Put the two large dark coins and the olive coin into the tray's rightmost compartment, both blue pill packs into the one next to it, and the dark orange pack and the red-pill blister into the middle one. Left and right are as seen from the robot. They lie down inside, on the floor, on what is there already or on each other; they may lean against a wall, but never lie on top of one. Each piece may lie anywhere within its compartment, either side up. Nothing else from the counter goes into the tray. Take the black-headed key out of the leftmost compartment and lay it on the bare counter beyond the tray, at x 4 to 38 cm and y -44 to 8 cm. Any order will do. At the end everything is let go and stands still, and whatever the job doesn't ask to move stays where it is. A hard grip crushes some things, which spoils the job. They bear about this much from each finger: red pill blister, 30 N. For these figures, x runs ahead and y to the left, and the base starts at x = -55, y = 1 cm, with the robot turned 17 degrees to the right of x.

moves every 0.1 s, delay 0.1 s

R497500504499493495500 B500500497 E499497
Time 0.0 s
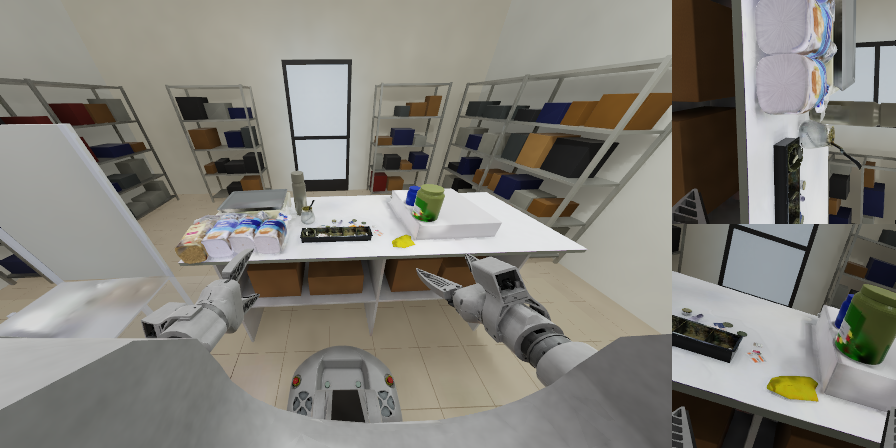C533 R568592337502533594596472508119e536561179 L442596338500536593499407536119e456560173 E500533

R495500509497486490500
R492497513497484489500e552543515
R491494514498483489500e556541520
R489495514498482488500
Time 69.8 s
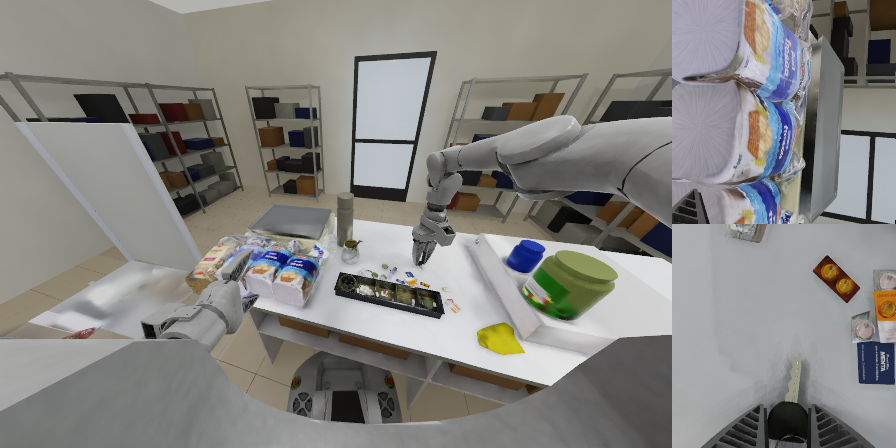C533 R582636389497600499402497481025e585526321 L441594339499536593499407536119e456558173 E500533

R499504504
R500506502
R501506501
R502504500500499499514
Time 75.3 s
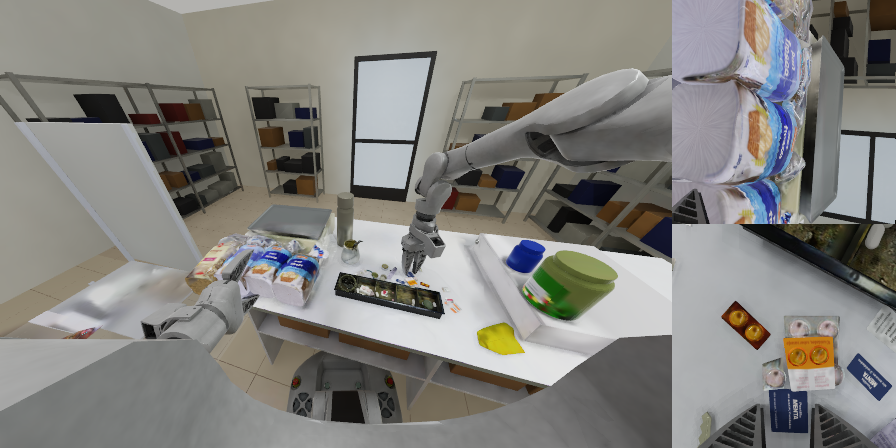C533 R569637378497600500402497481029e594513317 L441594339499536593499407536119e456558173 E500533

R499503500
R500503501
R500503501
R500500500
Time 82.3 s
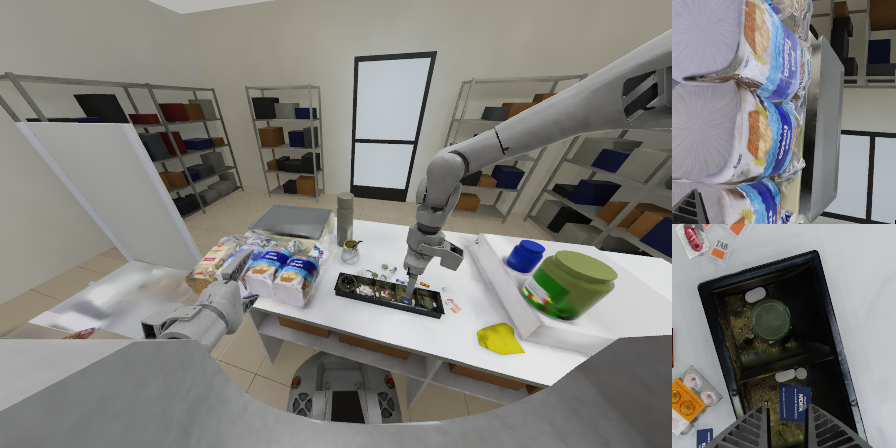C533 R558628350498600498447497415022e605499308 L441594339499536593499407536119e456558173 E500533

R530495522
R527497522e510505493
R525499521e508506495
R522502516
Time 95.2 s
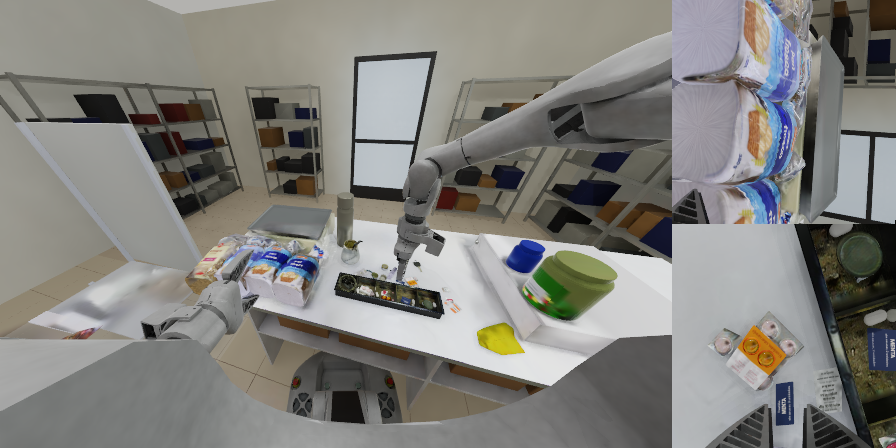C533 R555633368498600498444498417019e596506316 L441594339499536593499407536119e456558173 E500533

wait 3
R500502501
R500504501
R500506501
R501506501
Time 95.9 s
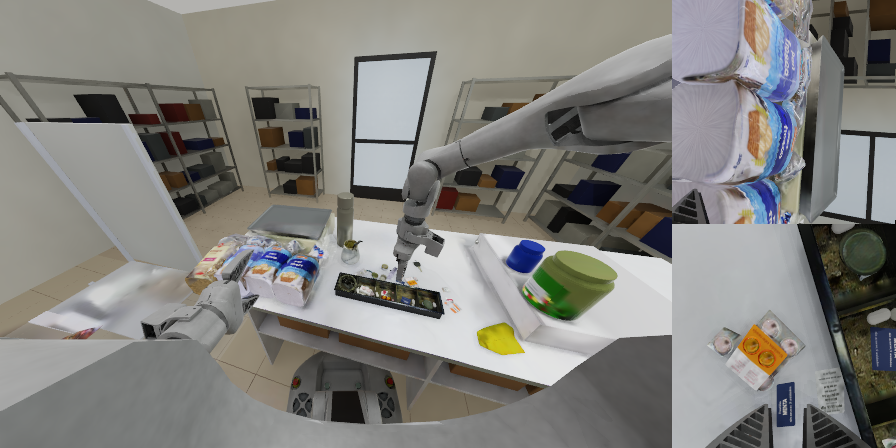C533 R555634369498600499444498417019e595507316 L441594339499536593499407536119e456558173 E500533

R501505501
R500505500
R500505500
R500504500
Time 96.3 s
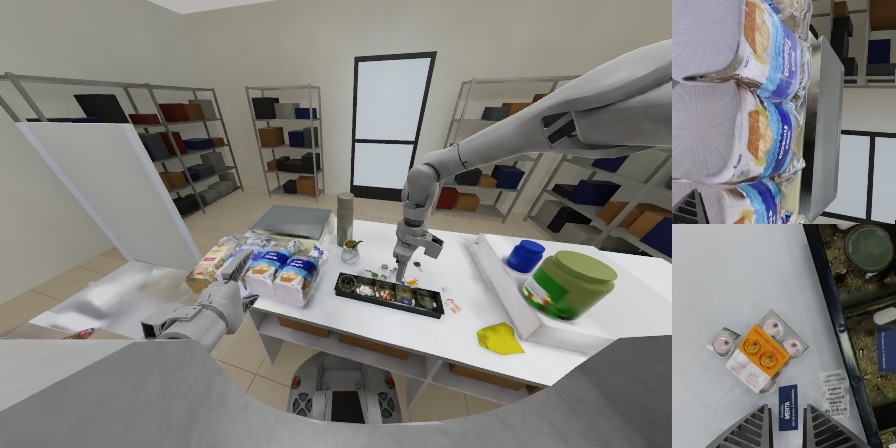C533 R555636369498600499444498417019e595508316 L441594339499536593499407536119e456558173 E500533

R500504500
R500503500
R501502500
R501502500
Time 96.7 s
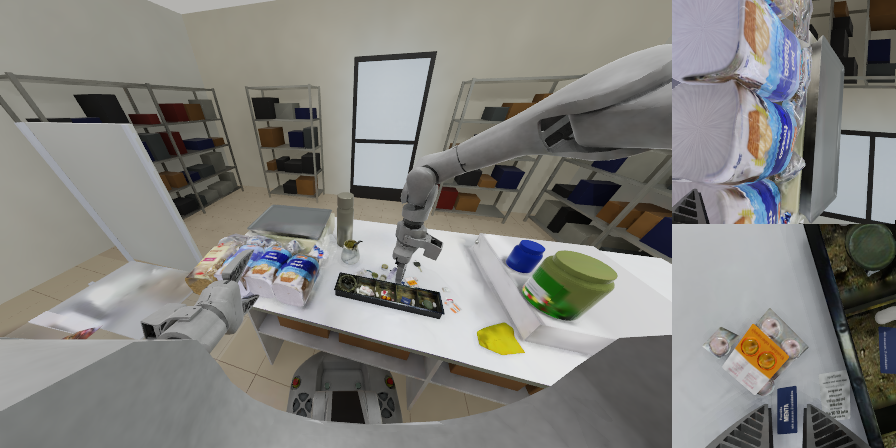C533 R555637369498600499444498417019e595509317 L441594339499536593499407536119e456558173 E500533

R501502500
R500502500
R500502500
R500502500
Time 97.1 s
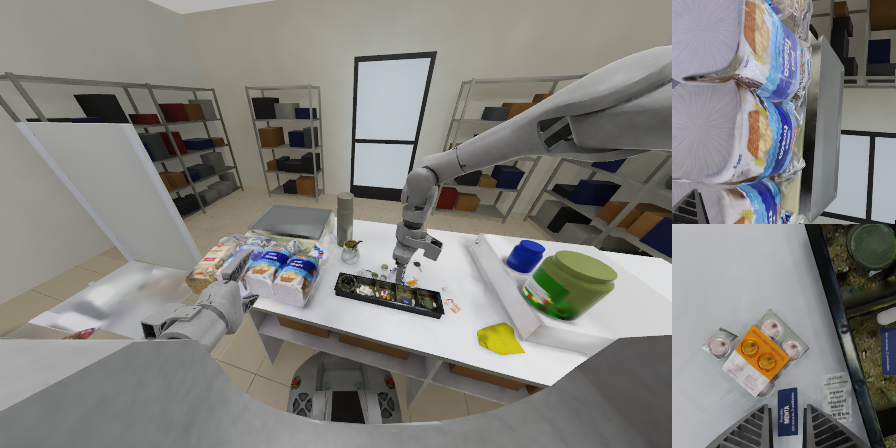C533 R555638369498600499444498417019e595510317 L441594339499536593499407536119e456558173 E500533

R500502500
R500500500
hold
R500499500
R500498499
R500497499
R500498499
R501500500
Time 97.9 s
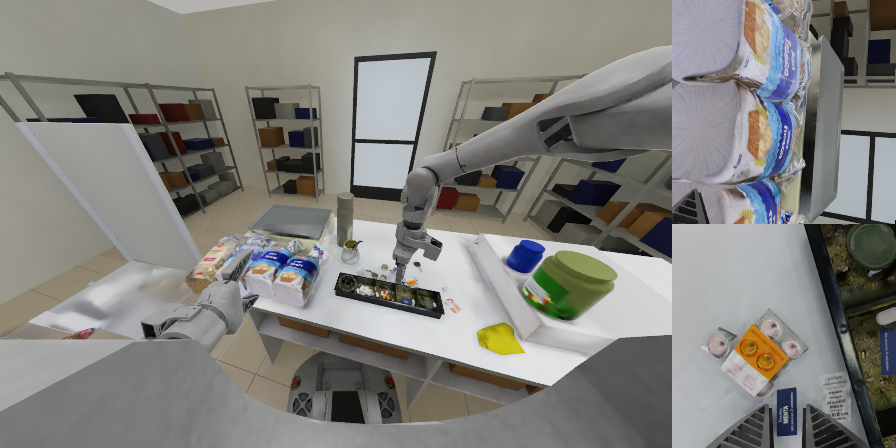C533 R555638369498600499444498417019e595510317 L441594339499536593499407536119e456558173 E500533

R501502499
hold
R500502499
R500501500500500500495
R500501500500500500495
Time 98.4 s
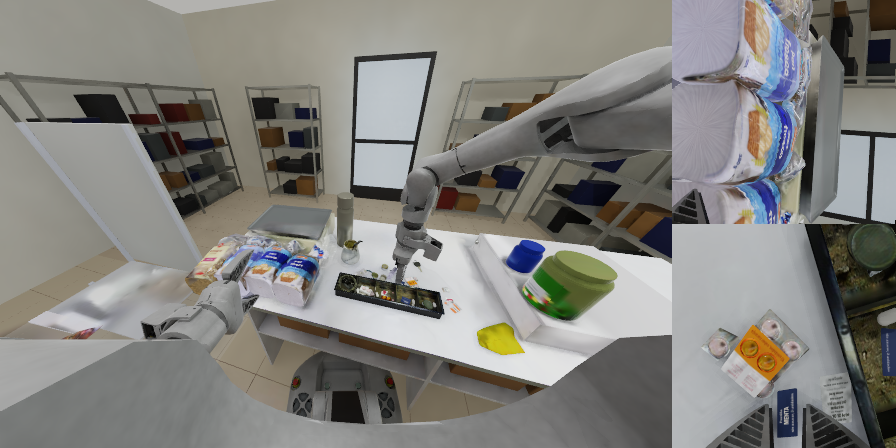C533 R555638369498600499444498417018e595510317 L441594339499536593499407536119e456558173 E500533

R500501500500500500494
R500500499500500500495
R500497499500500500495
R500493499500500500495
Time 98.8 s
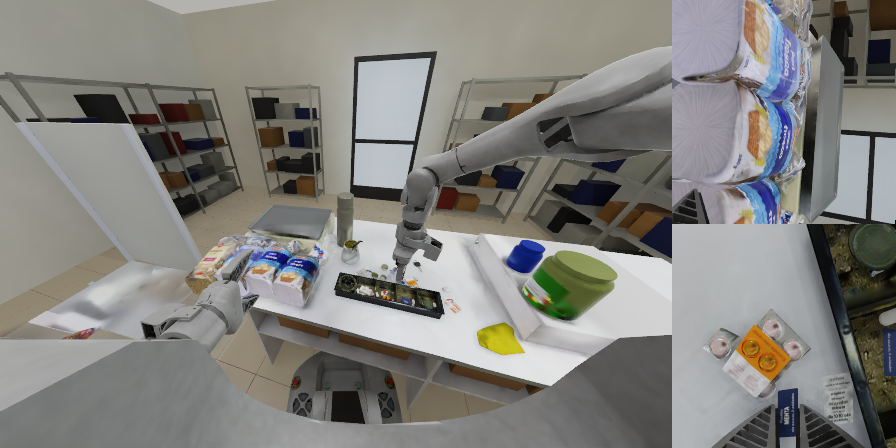C533 R555638369498600499445498417011e595509317 L441594339499536593499407536119e456558173 E500533

R500475500
R501459499
R500469501500501500507
R499487501
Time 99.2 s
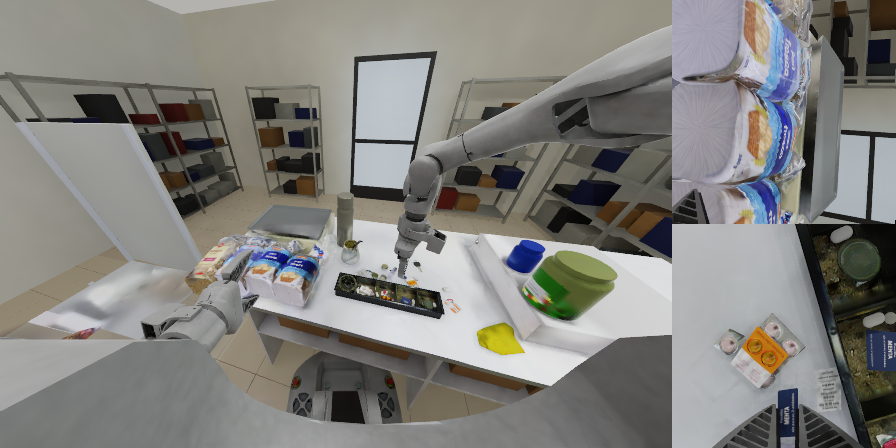C533 R556631368499600499445498417010e596505315 L441594339499536593499407536119e456558173 E500533

R499497499
R499498499
R499498499
R499498499
hold
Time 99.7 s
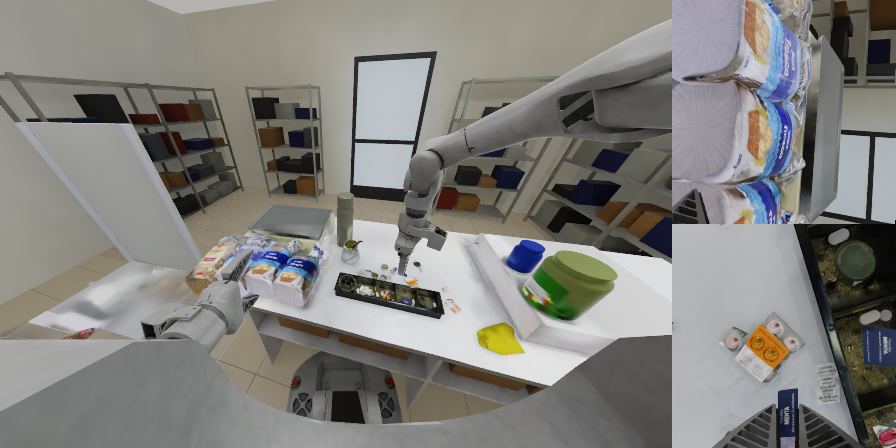C533 R556628369499600499444498417010e596503315 L441594339499536593499407536119e456558173 E500533

hold
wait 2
R500498494500497500500
R499495487500494501500
R499496479500491501500
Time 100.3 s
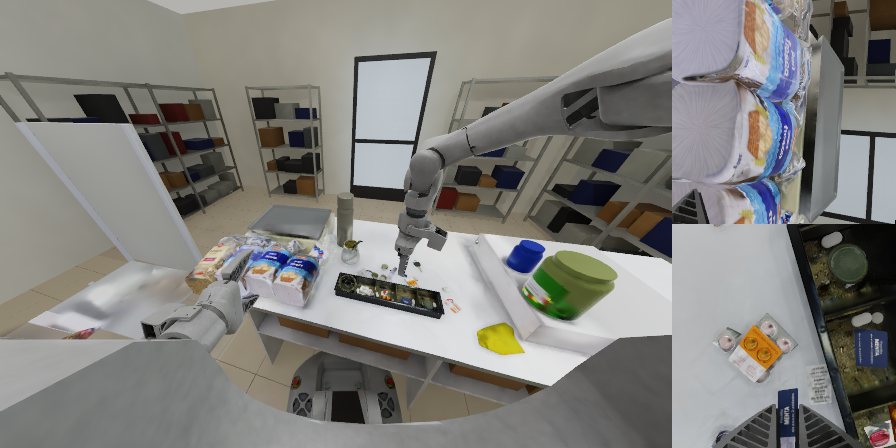C533 R555627367498600499446498416010e597502314 L441594339499536593499407536119e456558173 E500533

R498498472500489501500
R497501470500490500500
R497503473500492500500
R498504477500493500500
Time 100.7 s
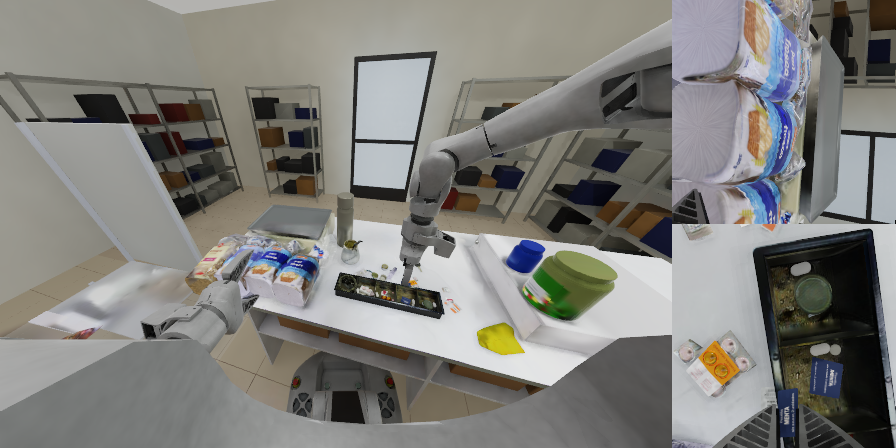C533 R554627355498600498458497409010e602499310 L441594339499536593499407536119e456558173 E500533

R499503486500495501500
R499506492501495501500
R499510494501494500500
R499511494500495500500
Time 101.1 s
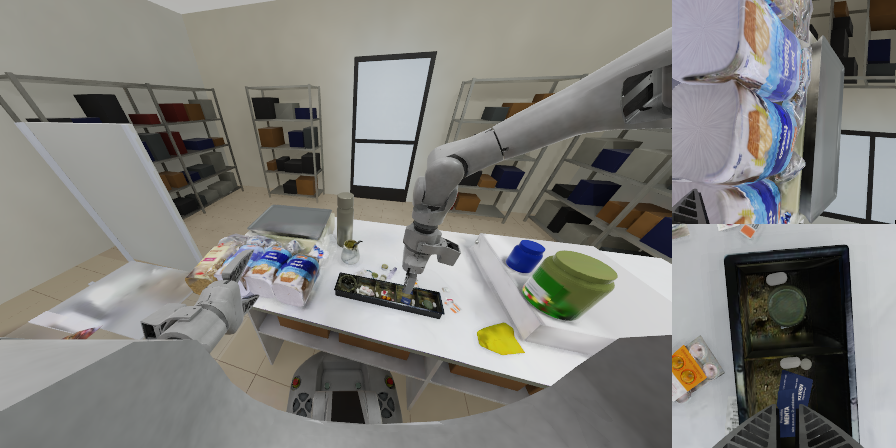C533 R554628349498600498464497407010e604498308 L441594339499536593499407536119e456558173 E500533

R499510494499495500500
R499508495499496500500
R499507497e503507500
R500508498e503508500
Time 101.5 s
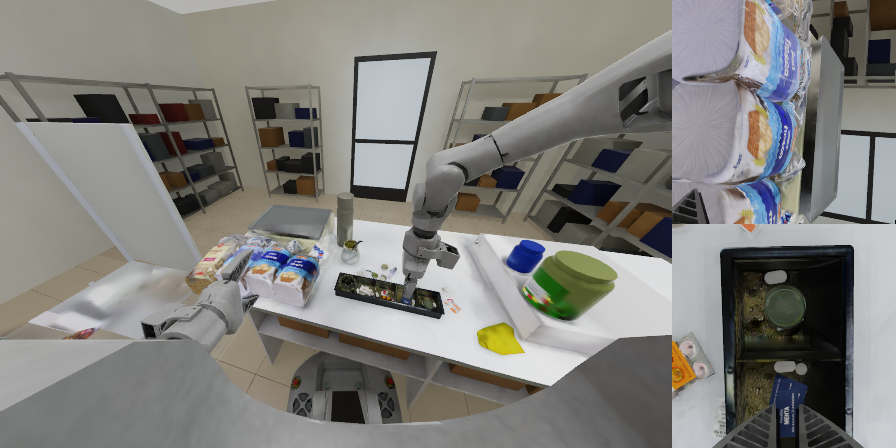C533 R553631348498600498470498405010e604500309 L441594339499536593499407536119e456558173 E500533

R501509497
R502508499500499500500
R501507501
R500506500
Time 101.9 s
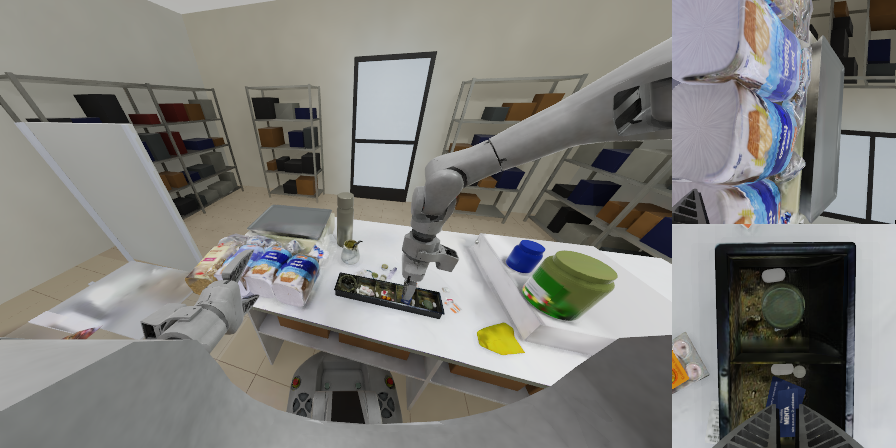C533 R553633347498600498471497404010e605502309 L441594339499536593499407536119e456558173 E500533

R500504500500499500514
R501503501500499500505
R501502500
R500502500
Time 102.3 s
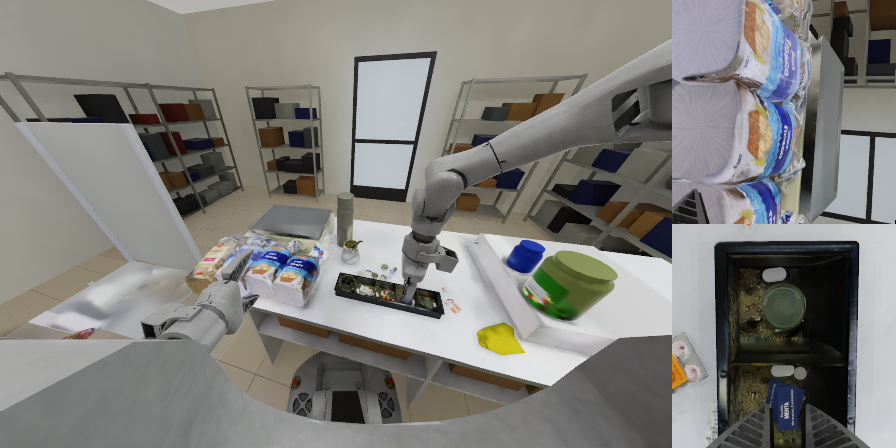C533 R553634347498600498471497404018e605502309 L441594339499536593499407536119e456558173 E500533

R500502500
hold
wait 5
R500492501
R499483501
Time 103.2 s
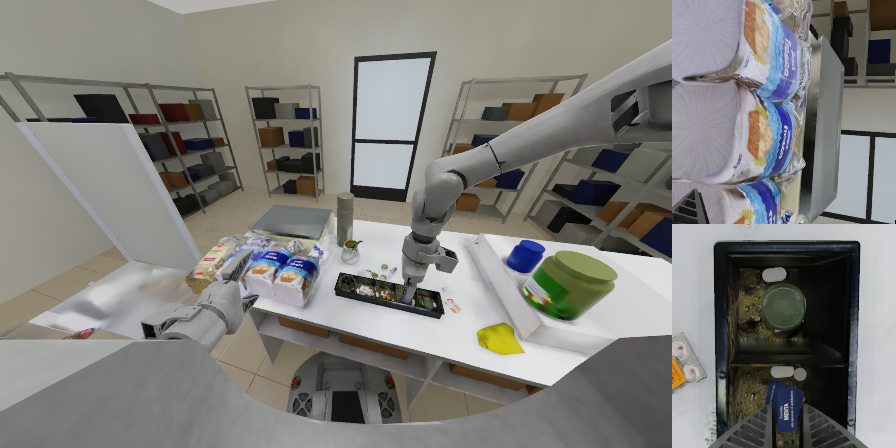C533 R553634347498600498472497404015e605502309 L441594339499536593499407536119e456558173 E500533

R493478513499500500516
R485478523498500501516
R490486521500500500510
R487494522500500500500
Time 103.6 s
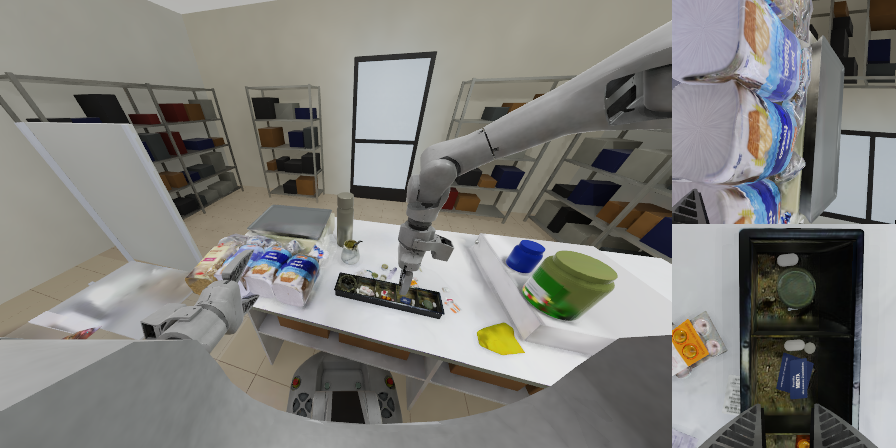C533 R551628351497600495472494404029e602499310 L441594339499536593499407536119e456558173 E500533

R481498526
R478500531499500500500
R486501518
R486502519499499500500
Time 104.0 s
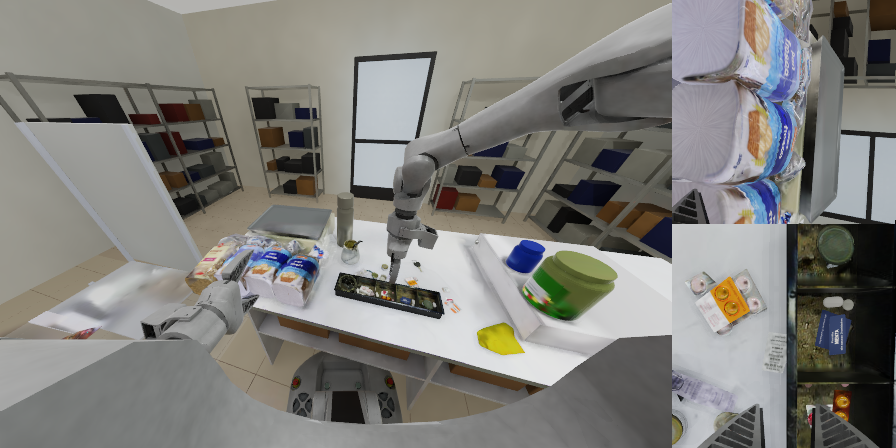C533 R544626362497600494471494404030e593500316 L441594339499536593499407536119e456558173 E500533

R482501523
R480501526499500501500
R486502517
R489506513
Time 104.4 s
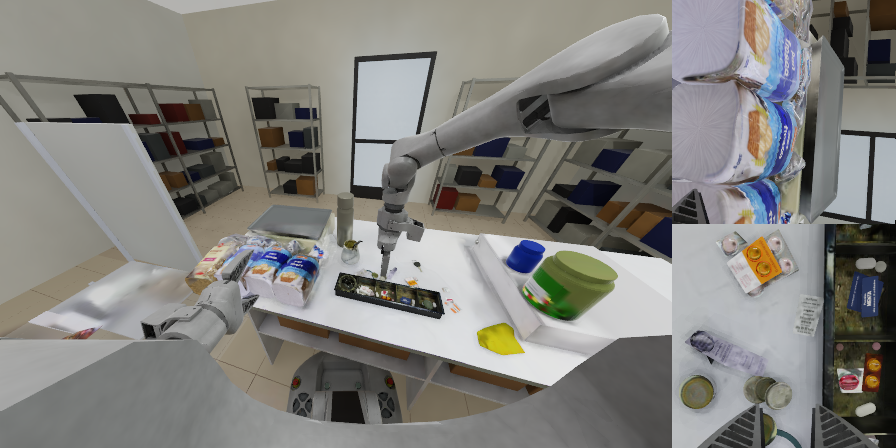C533 R538626370497600493472492404030e585504320 L441594339499536593499407536119e456558173 E500533

R490508511499500501500
R491508509
R492507508499500500500
R494505505
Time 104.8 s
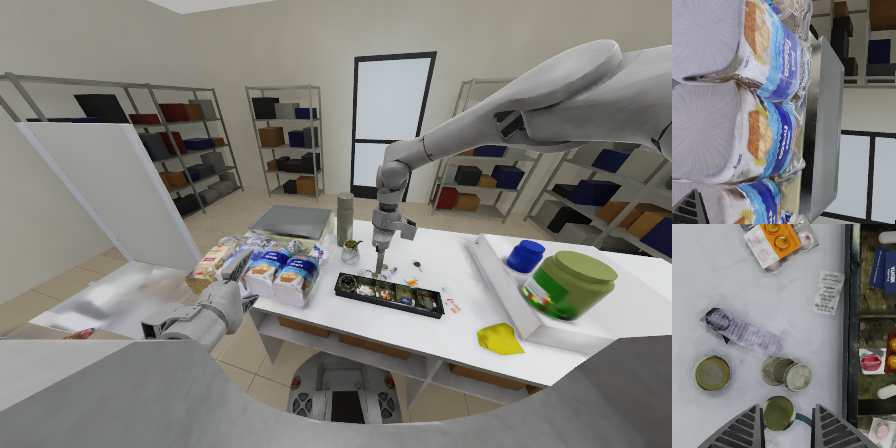C533 R536629374496600492471491405030e580507322 L441594339499536593499407536119e456558173 E500533

R496506503
R498506501
R498506500
R498505501499499501500
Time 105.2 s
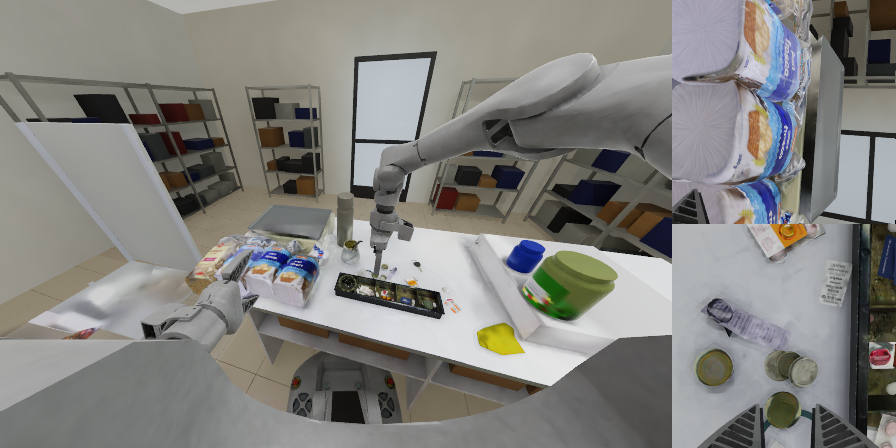C533 R534631375496600491471490405030e578510323 L441594339499536593499407536119e456558173 E500533

R499505501
R500505501
R500503500
hold
